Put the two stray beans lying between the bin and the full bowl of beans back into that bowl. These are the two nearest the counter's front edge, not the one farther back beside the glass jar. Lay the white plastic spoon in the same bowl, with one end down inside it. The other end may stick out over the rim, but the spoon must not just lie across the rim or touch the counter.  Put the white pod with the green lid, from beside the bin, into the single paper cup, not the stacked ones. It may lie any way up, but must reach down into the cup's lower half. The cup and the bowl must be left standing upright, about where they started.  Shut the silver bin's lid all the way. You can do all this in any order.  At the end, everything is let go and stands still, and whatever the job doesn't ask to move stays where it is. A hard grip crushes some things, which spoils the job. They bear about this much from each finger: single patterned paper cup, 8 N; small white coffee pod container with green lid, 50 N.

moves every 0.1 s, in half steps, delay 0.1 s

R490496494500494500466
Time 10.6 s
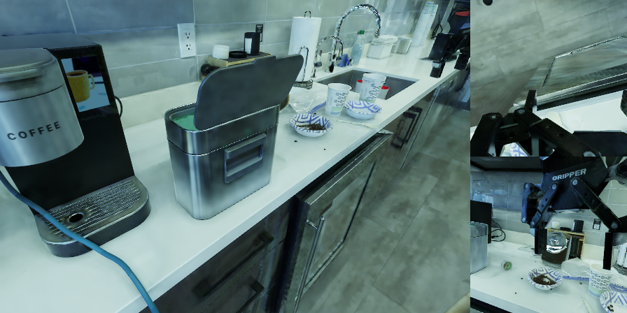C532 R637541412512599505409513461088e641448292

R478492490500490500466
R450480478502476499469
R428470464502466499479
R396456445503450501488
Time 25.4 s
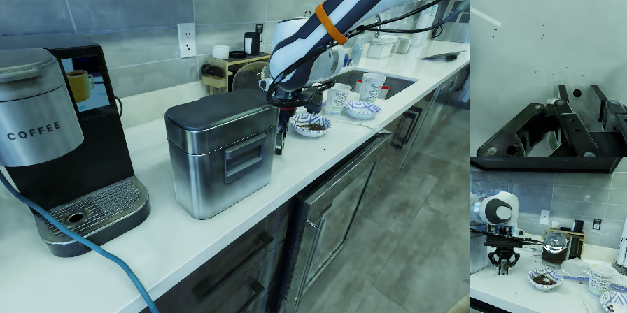C532 R535599412502600498466499406030e596469335

R499514498503498505500
R499516498505498504500
R501516497505496504500
R501516497503496505500
R502516496503496505500
R502516496503496505500
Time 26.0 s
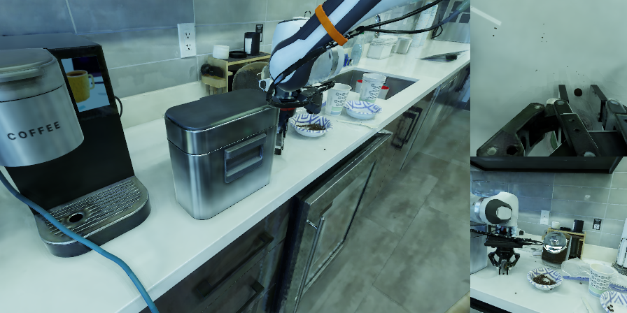C532 R535600412502600498466499406030e596469335

R502516496503496505500
R503516494
R500500500500500500500
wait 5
R500500500500500500471
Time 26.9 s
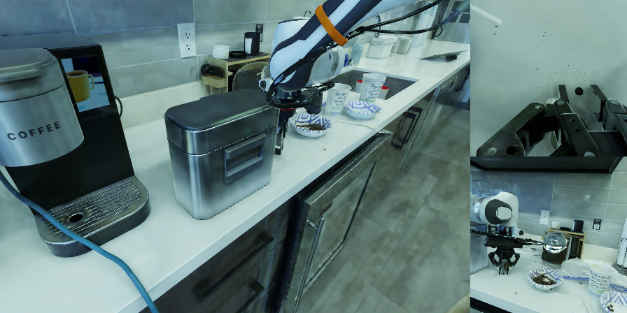C532 R535600412501600499466499406030e596469335

R500500500500500500471
R500502500500500500474
R501502497500500500483
R502488499500500500492
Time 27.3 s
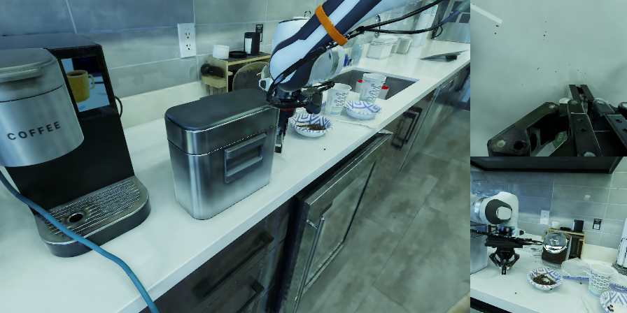C532 R535600412501600499466499406007e596469335

R502474499500500500493
R506444506500500500493
R512416512500500500493
R525400527
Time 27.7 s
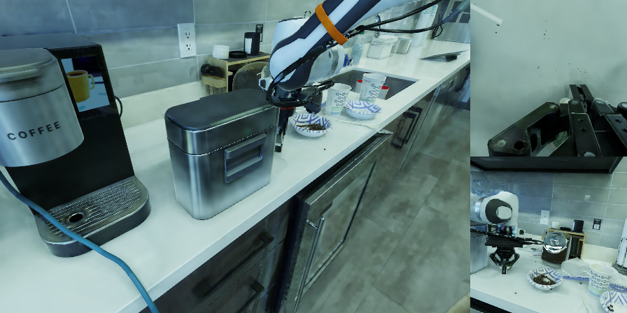C532 R535598413501600499466499406007e597469335

R538398540
R564420569
R584442592
R600464615
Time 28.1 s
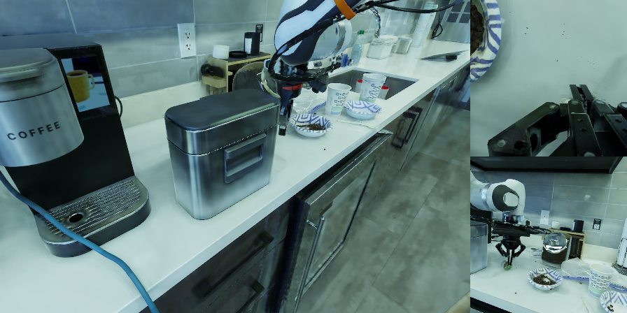C532 R539586420500600499465499406007e601466334

R608478629
R598488628
R587496623
R563514602
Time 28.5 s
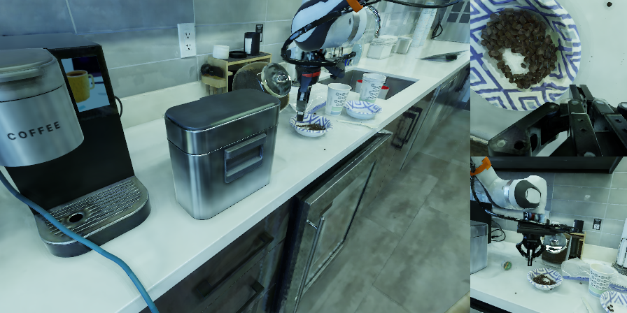C532 R556583437501600500465500406007e605468340

R545528585
R524548560
R512560544
R501554530
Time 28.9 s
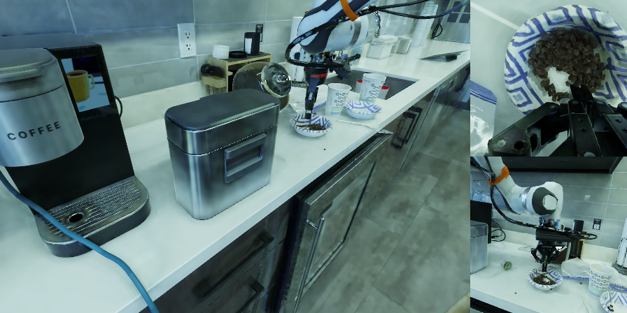C532 R564587448502600499465500406007e605473347

R496542525
R493520523
R493504520
R493492520505498504493
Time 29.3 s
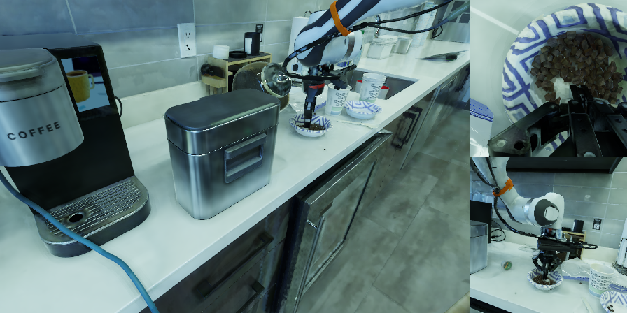C532 R566596449503600497465498406007e603478351

R494488517505498504493
R494488517
R495490515
R495492512
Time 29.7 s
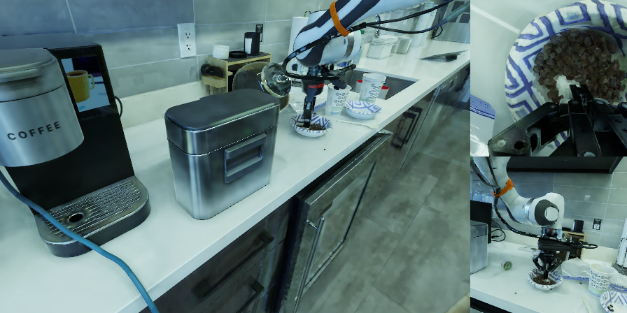C532 R565596450503600498466499406007e603478351

R497496506
R498498504
hold
hold
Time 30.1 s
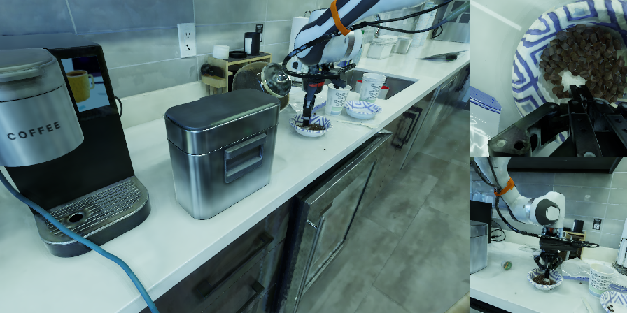C532 R565595452501600499466500406007e604478351

hold
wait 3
R502500499500500500523
R502500499500500500523
R502500499500500500521
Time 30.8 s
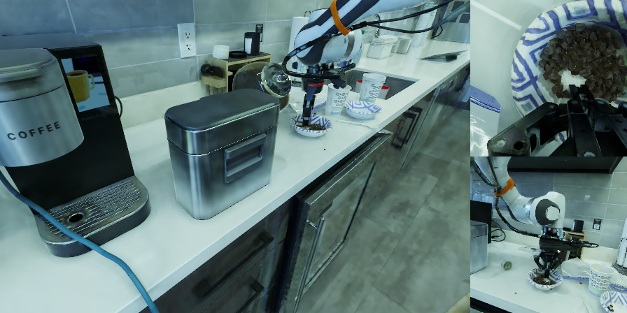C532 R565595452501600499466500406013e604478351

R502500499500500500513
hold
hold
hold
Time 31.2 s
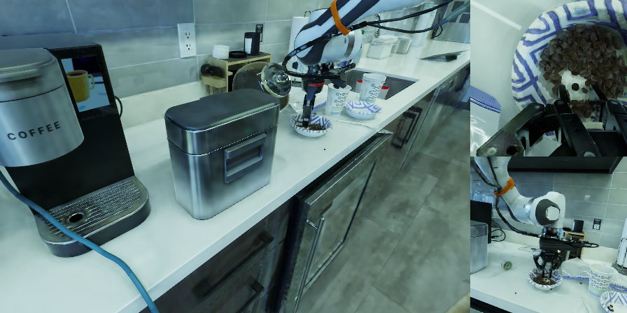C532 R565595452501600499466500406030e604478351

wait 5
R501488497
R501474495
R502446487
R504420479
R509418460497508499500
R516426440496518498500
R525454404496536498500
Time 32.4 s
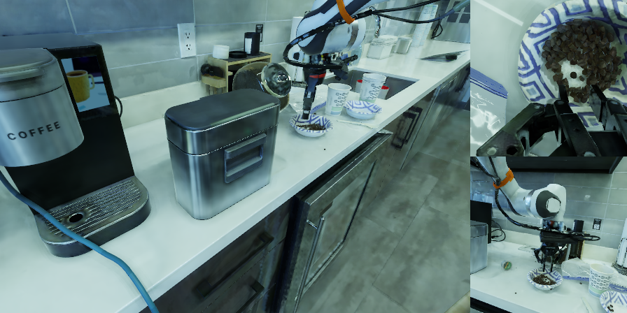C532 R564587452499600501465501406030e605474348

R533480374495552496500
R538498352498562497500
R540506344501568497500
R537512355501562497500
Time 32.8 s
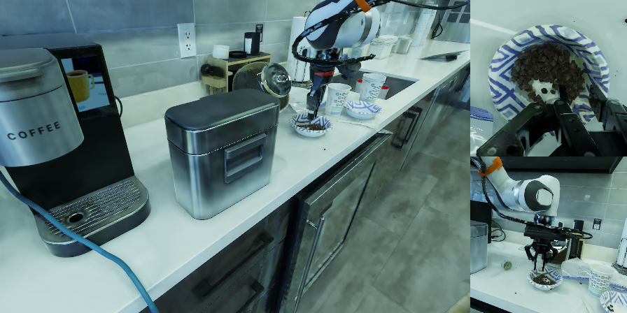C532 R566584438499600499444499417030e608466340

R538512371501556497500
R533508402501542497500
R530506429502532496500
R525500455502520496500
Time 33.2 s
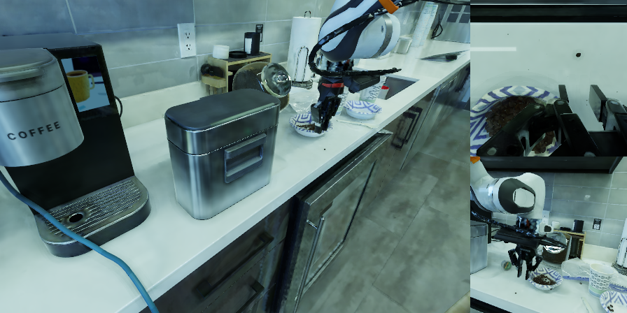C532 R569587422499600498425498434030e612460331

R519496473502512496500
R514492485502506496500
R513492490504504495500
R511492491504504495500
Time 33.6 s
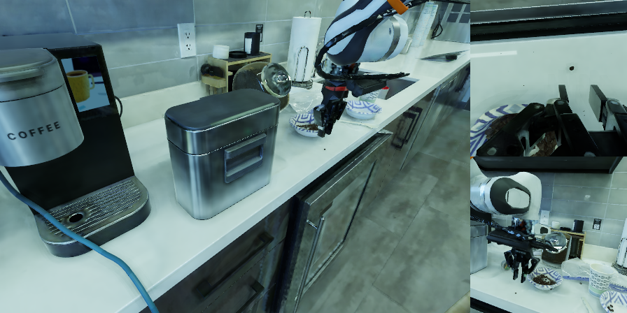C532 R570588419498600498422498438030e613458329

R511492491502504496500
R508494490
R508494493
R505496497
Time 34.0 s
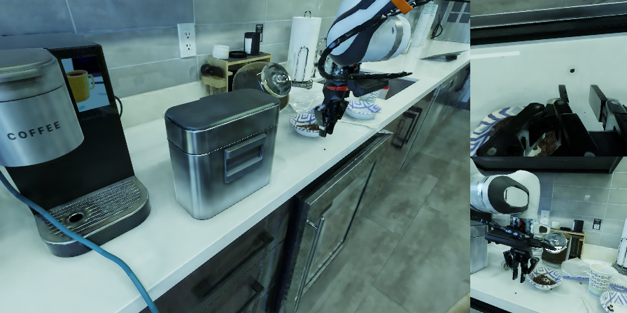C532 R571587418499600499421499439030e614457328

hold
hold
hold
hold
